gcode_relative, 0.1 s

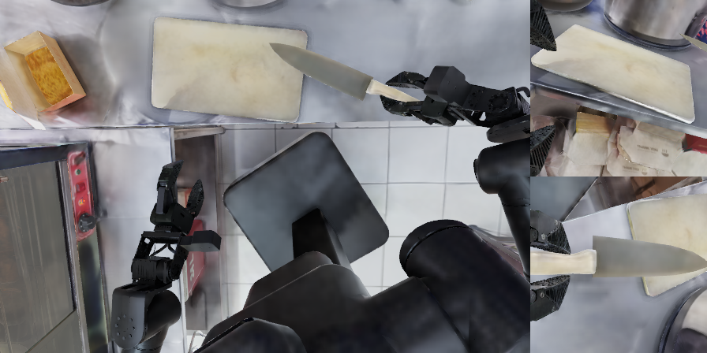R 182 -392 120, 48 31 -82, 55 -84 0, 26. L 289 88 120, 54 -52 -66, -70 15 -69, 84. Camera 249 -161 868, -10 14 -98, -55 -83 -6

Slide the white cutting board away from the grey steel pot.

T1 G91 G1 X-19.6 Y-23.8 Z3.0 A-0.4 B0.2 C-0.3 S0.0
T2 G91 G1 X2.5 Y-19.7 Z-18.5 A4.1 B-0.6 C-3.7 S81.4
